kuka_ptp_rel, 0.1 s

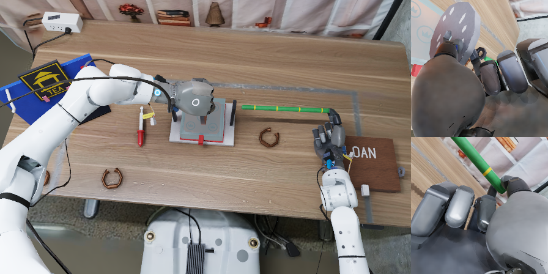R joints -72 -30 5 -105 93 -2 -22, 592 -385 151, 87 28 41, -42 -2 91, 11, tips -55 -154 228, -55 -174 228, -28 -136 138, -7 -141 132, 7 -153 121. L joints -4 44 60 -92 99 -49 30, 585 16 193, 68 -13 -73, -1 -99 17, 11, tips -60 156 217, -60 177 218, -32 148 126, -15 158 120, 5 161 111. Camera 110 -17 1036, 39 2 -92, 5 -100 0

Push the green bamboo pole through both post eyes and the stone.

R: PTP_REL {A1 0.02, A2 0.31, A3 -0.29, A4 -0.61, A5 -0.29, A6 0.42, A7 -1.28}
R: GRIP(0.0)
L: PTP_REL {A1 -1.02, A2 -0.51, A3 0.39, A4 0.25, A5 0.32, A6 -1.39, A7 -0.23}
L: GRIP(0.0)
